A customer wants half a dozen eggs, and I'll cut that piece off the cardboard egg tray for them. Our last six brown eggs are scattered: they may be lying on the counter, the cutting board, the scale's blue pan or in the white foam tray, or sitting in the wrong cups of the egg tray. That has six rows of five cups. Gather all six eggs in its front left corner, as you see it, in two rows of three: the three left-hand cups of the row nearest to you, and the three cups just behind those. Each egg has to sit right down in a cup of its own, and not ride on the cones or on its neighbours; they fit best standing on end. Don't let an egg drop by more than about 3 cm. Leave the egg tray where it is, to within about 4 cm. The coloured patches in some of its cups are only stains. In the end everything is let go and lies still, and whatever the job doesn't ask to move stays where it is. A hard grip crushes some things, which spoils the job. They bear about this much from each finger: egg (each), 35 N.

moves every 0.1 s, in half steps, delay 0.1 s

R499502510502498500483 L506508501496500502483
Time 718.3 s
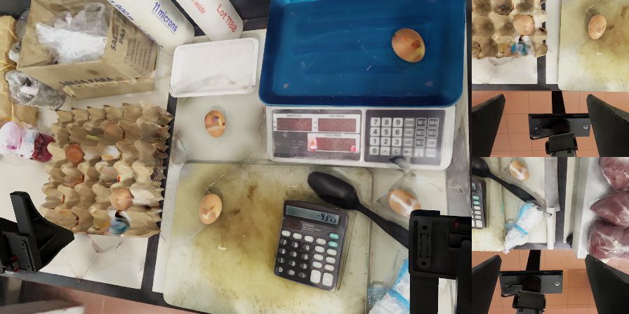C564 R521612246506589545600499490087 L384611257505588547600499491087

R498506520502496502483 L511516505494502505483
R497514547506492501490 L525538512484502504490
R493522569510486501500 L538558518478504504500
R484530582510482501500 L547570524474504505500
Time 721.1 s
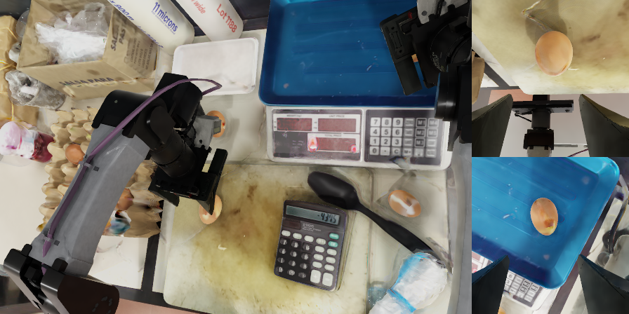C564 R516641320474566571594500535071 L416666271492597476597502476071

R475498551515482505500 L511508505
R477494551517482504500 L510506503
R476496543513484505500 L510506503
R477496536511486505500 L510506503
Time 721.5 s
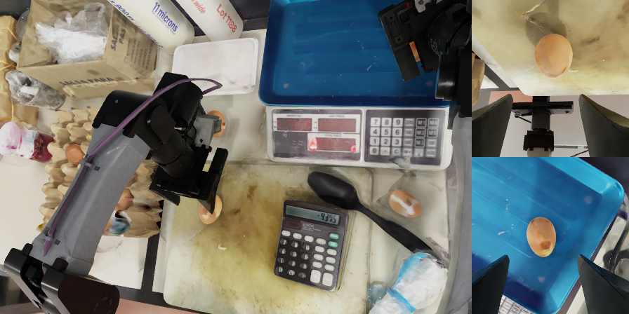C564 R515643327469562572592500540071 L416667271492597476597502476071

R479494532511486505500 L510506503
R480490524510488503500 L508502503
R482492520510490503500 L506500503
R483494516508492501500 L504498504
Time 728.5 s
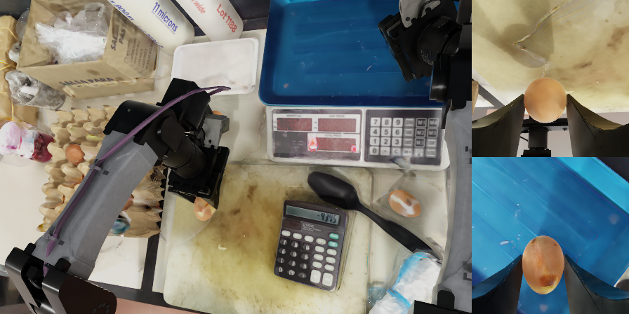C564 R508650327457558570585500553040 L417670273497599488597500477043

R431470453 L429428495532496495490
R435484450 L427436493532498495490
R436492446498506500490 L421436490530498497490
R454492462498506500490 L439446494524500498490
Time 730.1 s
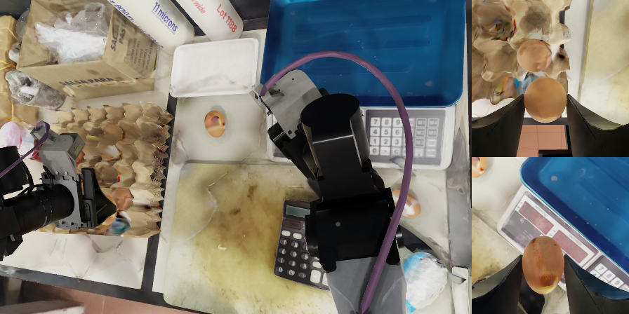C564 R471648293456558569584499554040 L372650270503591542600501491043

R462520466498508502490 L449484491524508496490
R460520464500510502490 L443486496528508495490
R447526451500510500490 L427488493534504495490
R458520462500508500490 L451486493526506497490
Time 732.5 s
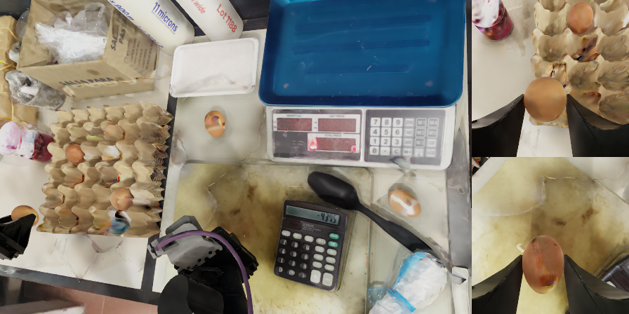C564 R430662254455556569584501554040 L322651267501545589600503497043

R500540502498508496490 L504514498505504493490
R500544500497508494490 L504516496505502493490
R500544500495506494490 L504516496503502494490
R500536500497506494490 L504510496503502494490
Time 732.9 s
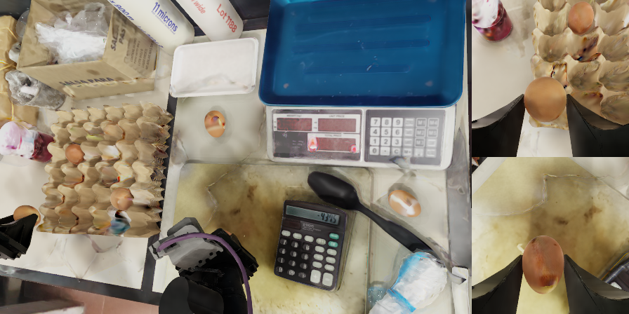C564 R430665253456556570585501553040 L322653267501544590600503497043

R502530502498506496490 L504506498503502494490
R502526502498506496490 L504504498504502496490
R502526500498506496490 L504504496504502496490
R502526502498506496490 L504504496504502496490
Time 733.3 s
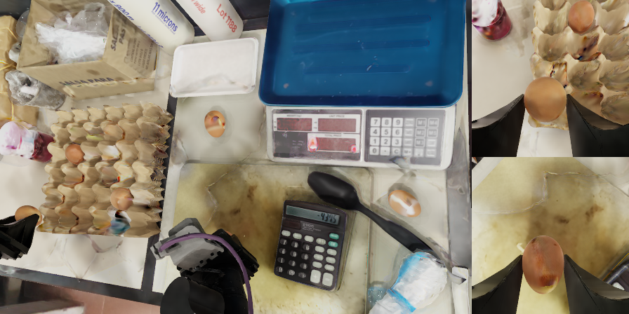C564 R430665253456556570585501553040 L322654267501543590600503497043

R502524502498506496490 L504502498504502496490
R502522500498506496490
R500512500
hold
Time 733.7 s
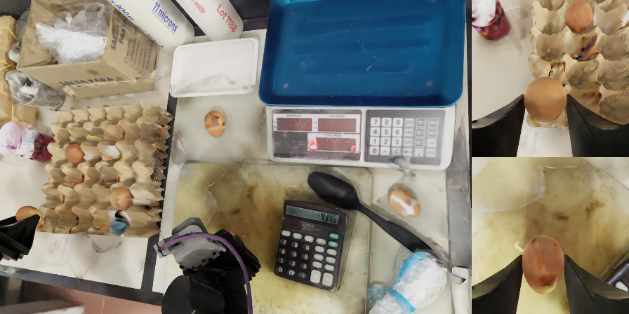C564 R430668253458558570586500551040 L323654267503542591600501496043

hold
hold
hold
hold
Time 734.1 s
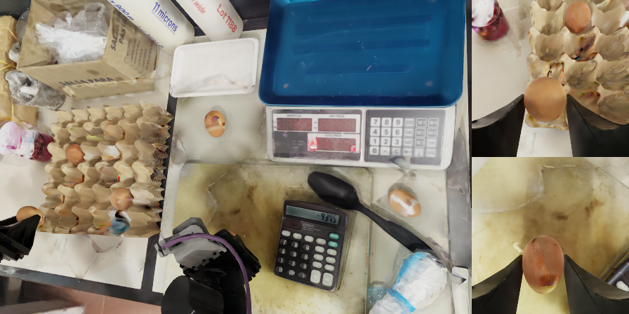C564 R430669254459558571586500550040 L323654267503542591600501496043

R498512502 L498516498
R496522504 L498528496500502500490
R500532502 L500536496
R504526498 L500526498
R504520498 L500518500
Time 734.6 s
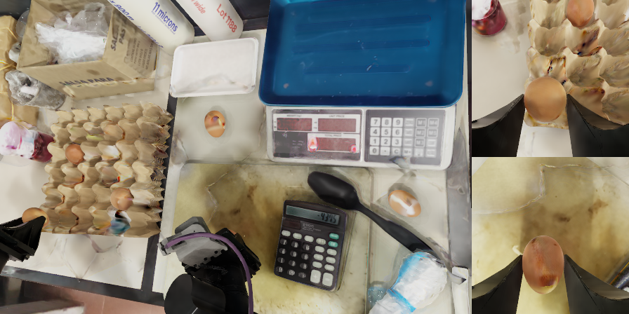C564 R430672254459558571586500550040 L323659267504542591600499496043

R500514500 L500514500
R500518500 L500516500
R502520500 L500518500
R502520498 L500518500
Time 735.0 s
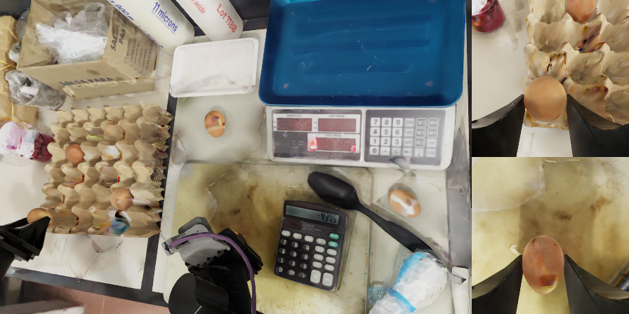C564 R429675254459557571586500550040 L323662267504542591600499496043

R504518498 L500518500
R504514498 L500512500
R502508500 L500506500
hold
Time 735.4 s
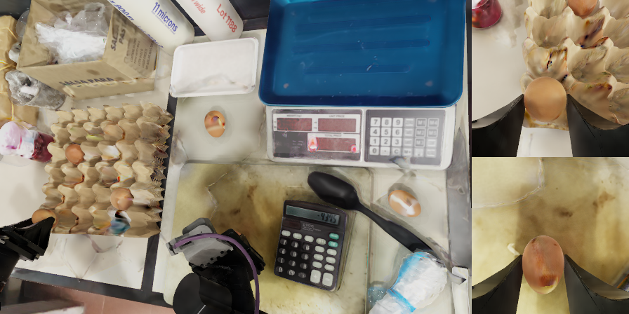C564 R430677254459558571586500550040 L323664267504542591600499496043

hold
hold
hold
R500500500500498500514 L500500500500502502514
R500500500500498500513 L500500500500502502507
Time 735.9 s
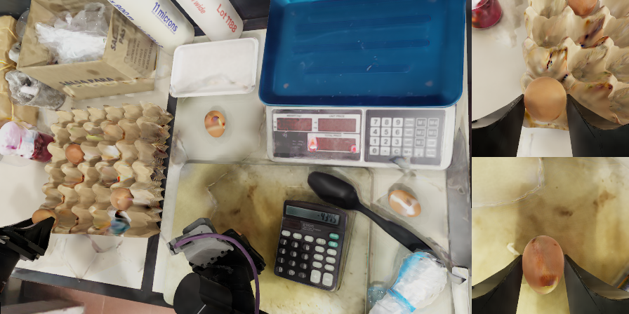C564 R430677254459558571586500550042 L323664267504542591600500496044

R500500500500498500510
hold
hold
hold
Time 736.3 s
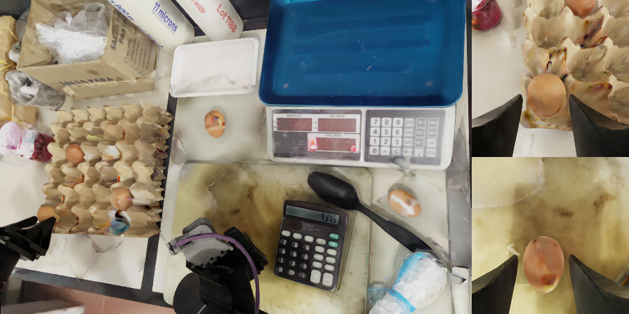C564 R429677254458557571586500551052 L323664267505541591600501495049

hold
R493474507504500502500 L490474505
R485446514508500503500 L485448510504500500500
R485424516508500503500 L481430514502500504500
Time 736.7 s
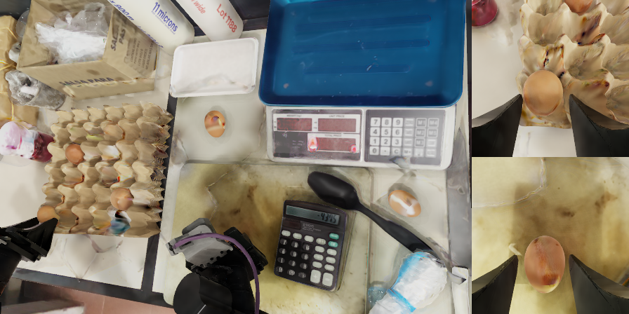C564 R430678253459559569586499551052 L324664266506543590600497495049

R482396520509500507500 L483422514499500508500
R494380525503496506500 L514426517487500509500
R511384525492494499500 L534422523479500516500
R535402529485490495500 L551424531476500522500
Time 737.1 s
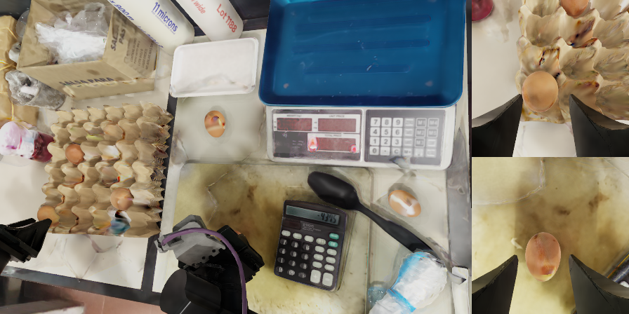C564 R432669253462566565585498553052 L327659266510551585599490495049

R547416531486488497500 L556430533476498524500
R553428529488486497500 L555444527474494523500
R555438525488484497500 L553454523474490519509
R557444526490482497500 L552458521476490517509
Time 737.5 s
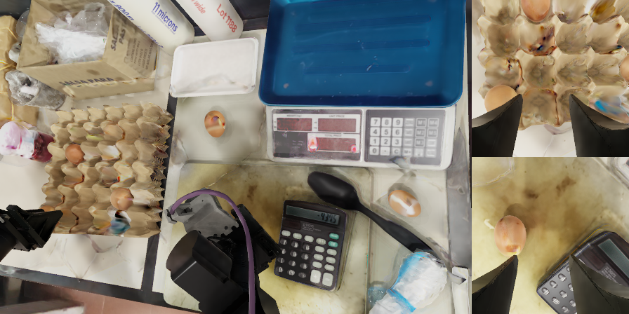C564 R444664257467578553584498554052 L340655270511565575599494491052

R563448528489482495500 L554458521478488516506
R541452524498484498500 L536458519485488516500
R541462526498484496500 L538458518487488515500
R553476523491484493500 L544460518485488516500
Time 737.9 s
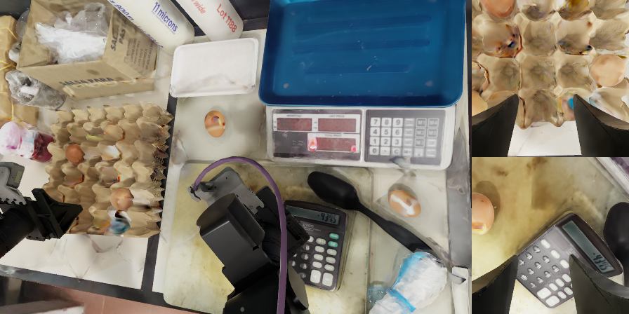C564 R455661259469584544581499559052 L351655272509576565600495492058

R569482529487486489500 L560462522483490514500
R549486529493486493500 L540460522489490513500
R549490527493484493500 L536466521489488513500
R557494525491484489500 L538476520483488512500
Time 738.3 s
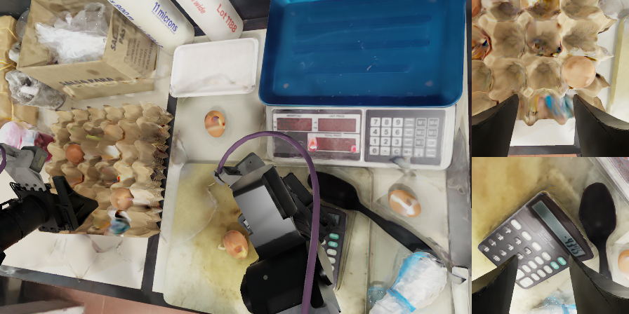C564 R466662261473590534579500562052 L361653273507583556600497492058

R571498531489486487500 L553486523479490510500
R553496529493486491500 L536488523485490510500
R555496531493486489500 L522490518487488509500
R561494530491486487500 L512490515487490509500
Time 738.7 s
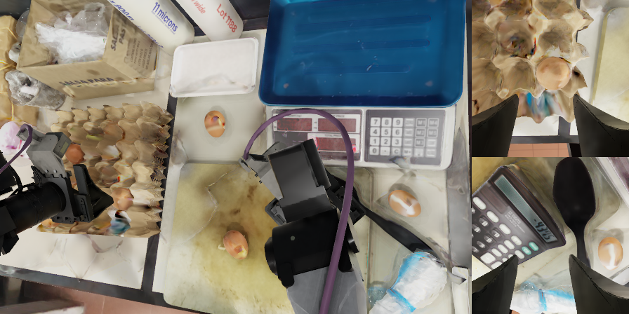C564 R478664263479595524576500565052 L370654275506589544600497492058

R576498535488486485500 L514494519487492509500
R559498530493488489500 L510492517491494509500
R561500532492486485500 L504492516497494510500
R565500530492486483500 L497490514503494510500
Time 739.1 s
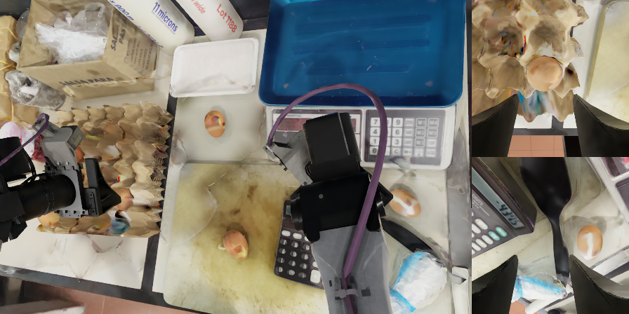C564 R488666266484598515573502568052 L372656275505593536600497494058

R572502533492486481500 L497492514505494508500
R567502528492488481500 L497496514505496508500
R555502527492488483500 L499496510503496508500
R545502524494490482500 L499496506501496506500
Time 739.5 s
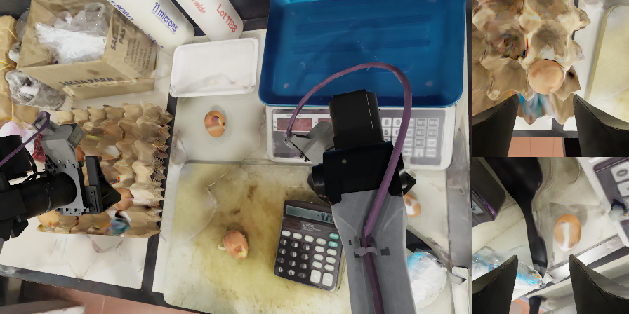C564 R497669269492599506569501572052 L372656276504592538600498495058

R538504520494492484500 L500496504501498506500
R534502517495494486500 L500496504501498506500
R532498515495494488500 L500496504501498506500
R525494514499496490500 L500496504
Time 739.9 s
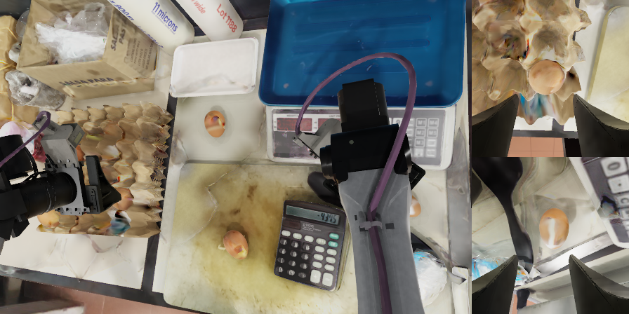C564 R501671270497600501567501574052 L372656276502593538600499495058

R517498512501498492500 L498496504
R513502511501498494500 L498496504
R511508509 L498496504
R509508507 L500496504
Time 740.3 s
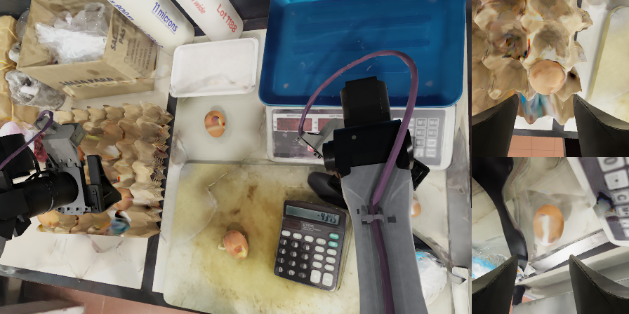C564 R503672270500600501566500575052 L372656276501593537600501496058

R509506507 L500496504
R508504503 L500496504
R508502503 L500496504
R508502503 L500496504
R508502503 L500496504
R506502503 L500496502
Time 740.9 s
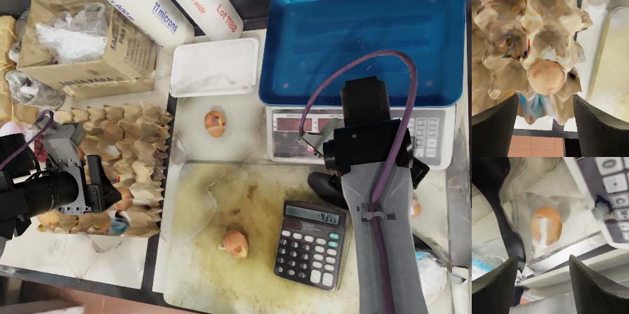C564 R503673271500600501565500576052 L372656277501593538600501496058

R504500504
R502496504
R500496504
R500496504
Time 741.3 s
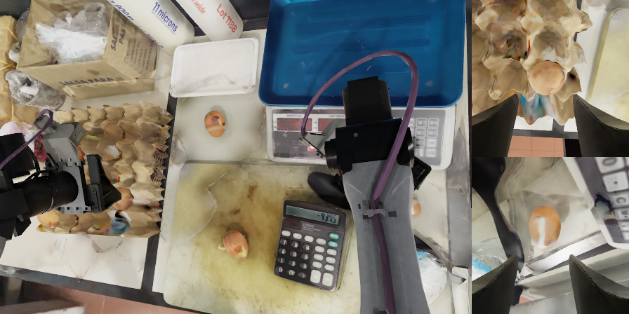C564 R504673271501600500566499576052 L372656277501593538600501496058

R500496504
R498496504
R498496504
hold
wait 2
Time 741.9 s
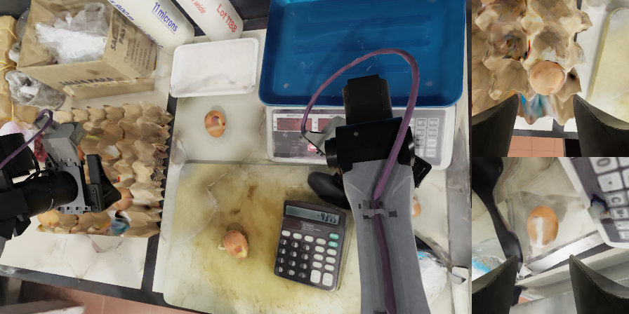C564 R504672271501600501566498575052 L372656277501593538600501496058

hold
L498518502
L498534504
L500548496496502498500
L502552480488502497500
L504556476486502497500
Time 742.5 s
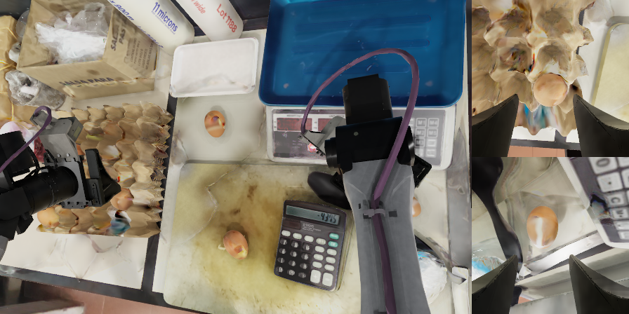C564 R504673271501600501566499575052 L371657280500591542600502496058

L504552480490502497500
L504552478490502497500
L504552476488502497500
L504550476488502497500
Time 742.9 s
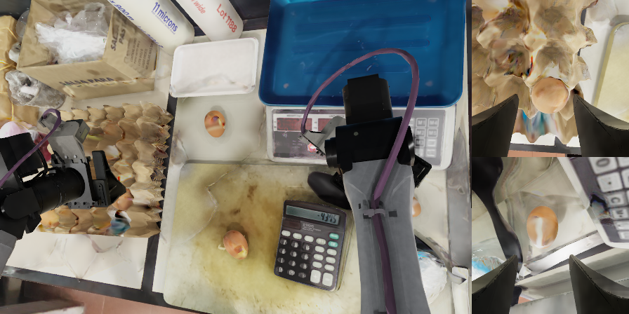C564 R504673271501600501566498575052 L371661280500591542600502496058

L504550478490502497500
L504550476490502497500
L504544476490502497500
L504538476488502497500
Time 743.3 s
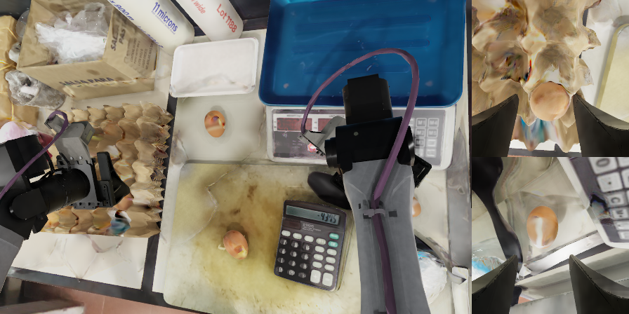C564 R504673271501600501566498575052 L371664280500591542600502496058

L504532476490502497500
L504530478490502497500
L504530478490502497500
L504530478490502497500
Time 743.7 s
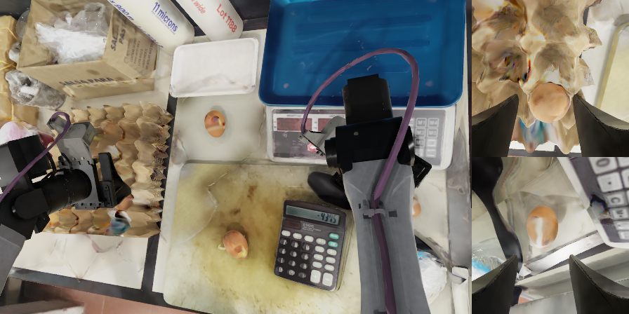C564 R504673271501600501566498575052 L371665280500591541600502496058

L504524480492502499500
L503514488
L501506494
L500500498
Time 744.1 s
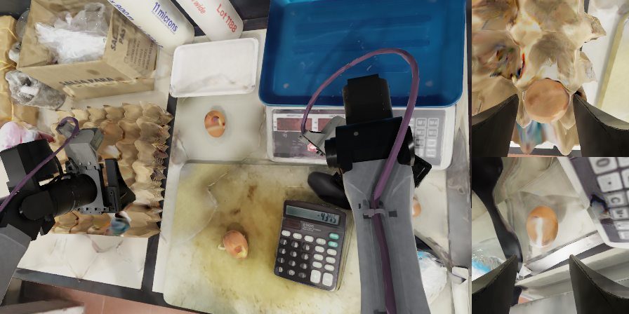C564 R504673271501600501566498575052 L372668277501592538600501495058

hold
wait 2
L500500500500500500474
L500500500500500500474
L500498500500500500485
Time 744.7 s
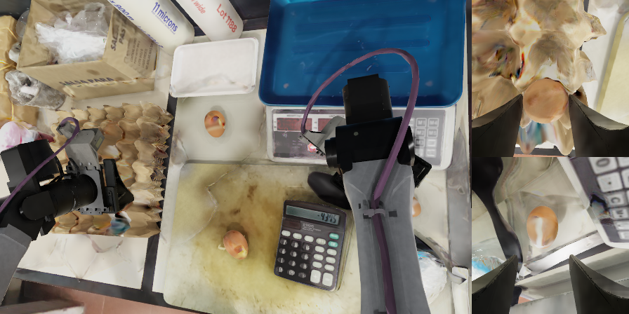C564 R504673271501600501566498575052 L372668277501593538600501495045

L500500500500500500488
L500500500500500500488
L500500500500500500488
L499476508506500499490
L498452516510500499490
L498434516510500499490
L498416522512500499490
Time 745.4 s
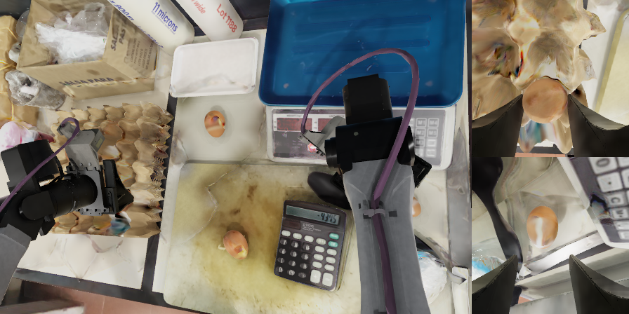C564 R504673271501600501566498576052 L372666276502593536600500494045

L496396524514500501490
L492382525516500502490
L464380526516500502490
L436384522514500503490
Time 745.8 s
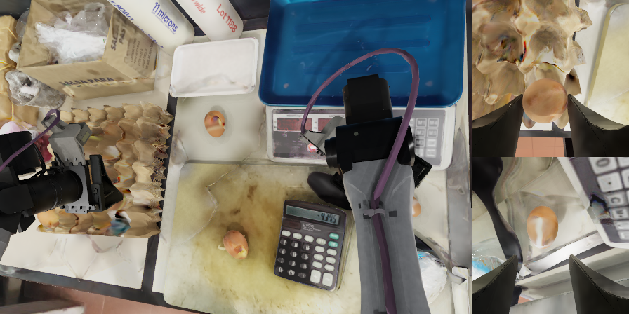C564 R504673271501600501566498576052 L372655277503594535600499494045

L412408521513498505490
L406440521509500505490
L409464515
L435472514502506502490
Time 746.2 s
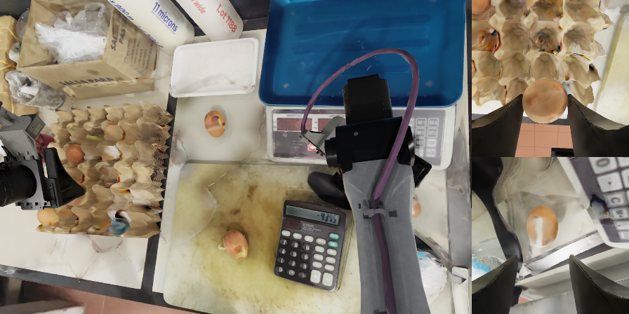C564 R504673271501600501566498576052 L358644278501593537600500497045

L433474515504506502490
L427478515506506501490
L409484515504504504490
L429486511504502504490
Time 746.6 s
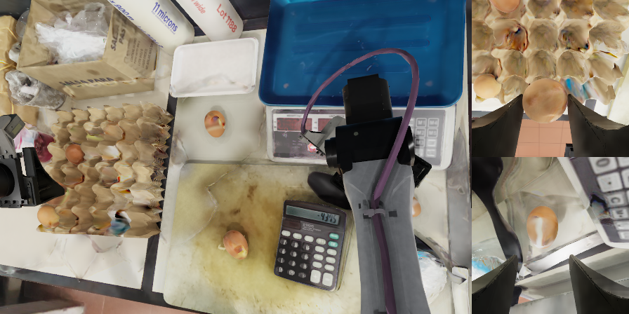C564 R504673271501600501566498576052 L346644278502594535600499496045

L433496513504504504490
L431502511504504504490
L419508510
L432508507
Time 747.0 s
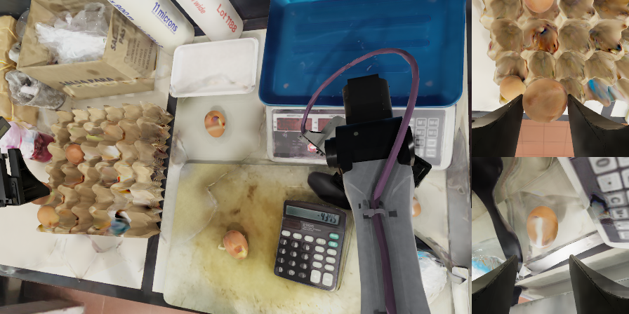C564 R504673271501600501566498576052 L335647279501594534600500496045

L446510507502504502490
L459508510504504502490
L463510512504502504490
L465510510506502503490
